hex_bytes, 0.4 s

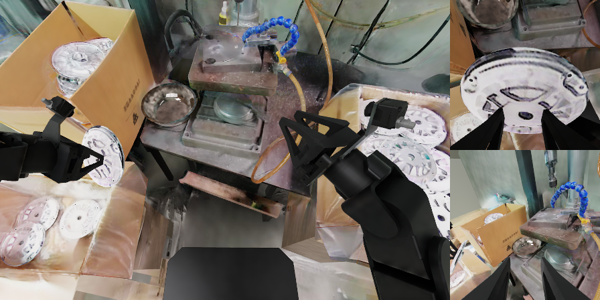R 111 257 205, -57 1 82, 80 21 56, 35. L -285 383 207, 31 84 44, 90 -10 -43, 40. Base. Camera 668, 0 86 51, 100 0 0

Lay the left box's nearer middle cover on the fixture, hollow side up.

800800800800800800A5A9C19B68377748F28F9FFF800800800
